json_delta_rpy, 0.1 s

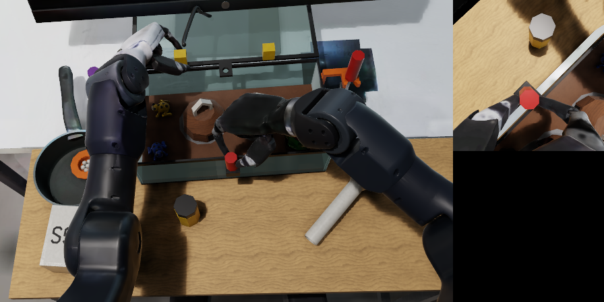R 466 6 124, -25 23 -94, 68 73 0, 19, tips 15 96 170, 16 133 185, 0 93 117, -19 97 120, -36 103 117. L 673 94 120, 18 -62 -77, 96 29 -1, 38, tips -4 90 165, -3 146 176, 10 97 112, 24 100 112, 41 104 109. Camera 148 -4 874, 40 2 -91, -2 -100 -4

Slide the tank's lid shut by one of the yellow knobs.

{"right": {"position": {"x": 0.0, "y": -0.6, "z": 6.9}, "rotation": {"roll": -0.3, "pitch": 0.2, "yaw": -0.1}, "grip": 0.00}, "left": {"grip": 0.37}}
